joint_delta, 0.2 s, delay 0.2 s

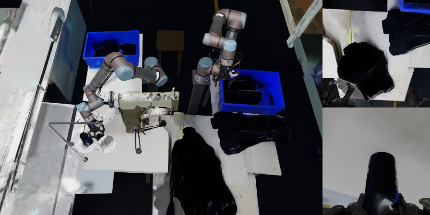R joints 30 -47 93 -132 -46 -96, 605 -626 218, 58 41 -71, -58 82 0, 55. L joints 72 -127 111 -102 -82 -14, 372 287 653, 49 -1 -87, 2 100 0, 88. Camera 1272 -132 2087, -45 0 -89, -2 100 1

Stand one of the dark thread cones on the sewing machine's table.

R500503500498500500521
